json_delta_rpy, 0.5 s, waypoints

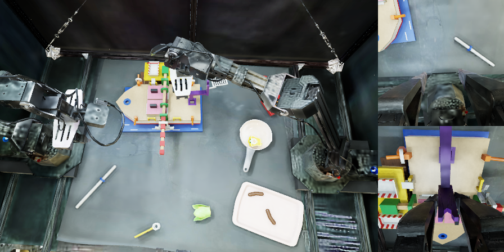R 199 29 157, 2 -3 -100, -99 -12 -2, 22. L 9 276 236, 0 -17 -99, -100 0 0, 44. Camera -208 -18 899, 35 2 -94, 6 -100 0

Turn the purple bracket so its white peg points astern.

{"right": {"position": {"x": -2.5, "y": -2.2, "z": -9.4}, "rotation": {"roll": -0.5, "pitch": 0.0, "yaw": -1.4}, "grip": 0.16}, "left": {"position": {"x": 0.0, "y": 0.1, "z": 0.2}, "grip": 0.72}}
